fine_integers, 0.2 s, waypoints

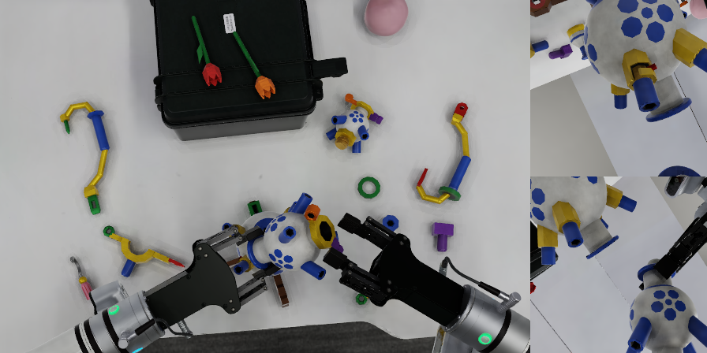R 278 -67 266, 53 84 13, -75 39 54, 52. L 280 30 213, 45 -89 0, 82 41 39, 42. Camera 160 27 977, 27 -1 -96, -5 -100 0
27783,-6665,26576,-3357,15346,12746,5206,27982,3006,21270,10951,11653,-5504,4179

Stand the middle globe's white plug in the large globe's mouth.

28546,-4915,26636,-3354,15324,12784,5204,27982,3006,21269,10953,11643,-5510,0
